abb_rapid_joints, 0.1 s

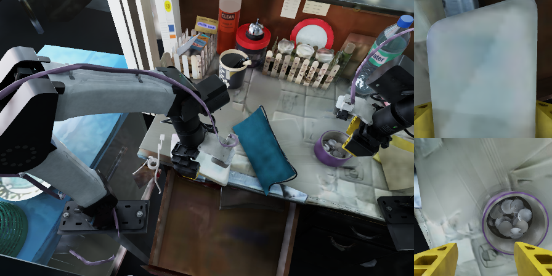R joints 53 66 51 -57 -2 -6, 140 -203 132, 16 28 -95, 86 -50 0, 46. L joints -56 85 54 -52 13 59, 119 160 73, -12 -22 -97, -90 43 1, 74. Camera -190 165 651, 54 -3 -84, -3 -100 2
T_ROB_R: MoveAbsJ [53.3,65.9,51.3,-56.6,-2.0,-6.3], vmax, fine, tool0;
T_ROB_R: g_MoveTo 45.9;
T_ROB_L: MoveAbsJ [-55.6,85.1,53.6,-51.7,13.0,59.1], vmax, fine, tool0;
T_ROB_L: g_MoveTo 74.2;

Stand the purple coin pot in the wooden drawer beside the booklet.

T_ROB_R: MoveAbsJ [55.0,73.1,48.4,-54.7,-0.6,-5.0], vmax, fine, tool0;
T_ROB_R: g_MoveTo 44.9;
T_ROB_L: MoveAbsJ [-64.5,80.7,48.1,-48.3,11.4,47.7], vmax, fine, tool0;
T_ROB_L: g_MoveTo 32.7;
